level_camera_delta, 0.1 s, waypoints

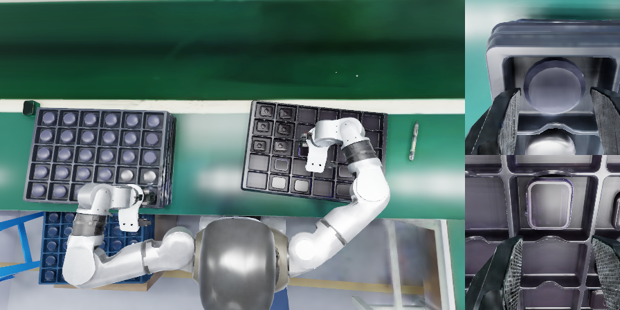R 208 763 130, -1 100 -3, -99 0 12, 41. L -298 735 -31, -1 100 -4, -100 -1 4, 42. Camera 838, -4 99 13, 100 4 0

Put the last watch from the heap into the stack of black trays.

R500499500500500501501 L500480505503501500499
